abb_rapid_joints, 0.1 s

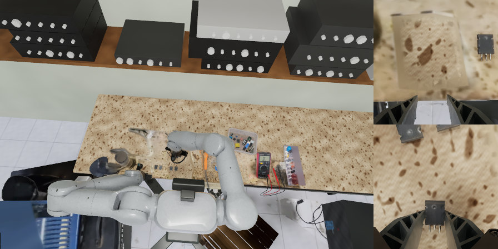R joints -1 -101 -48 -66 19 -6 47, 378 78 12, 0 0 -100, 26 96 0, 18. L joints 103 1 -47 -134 -100 10 44, 223 276 38, 34 0 -94, 0 -100 0, 28. Camera -89 15 1324, 48 1 -88, 6 -100 2
T_ROB_R: MoveAbsJ [-0.7,-100.8,-48.1,-65.5,19.2,-5.5,46.8], vmax, fine, tool0;
T_ROB_R: g_MoveTo 17.8;
T_ROB_L: MoveAbsJ [103.3,1.1,-46.8,-134.0,-99.9,9.5,44.0], vmax, fine, tool0;
T_ROB_L: g_MoveTo 27.8;

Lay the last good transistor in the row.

T_ROB_R: MoveAbsJ [-0.1,-100.6,-48.0,-66.0,19.5,-5.5,46.9], vmax, fine, tool0;
T_ROB_R: g_MoveTo 14.6;
T_ROB_L: g_MoveTo 28.1;
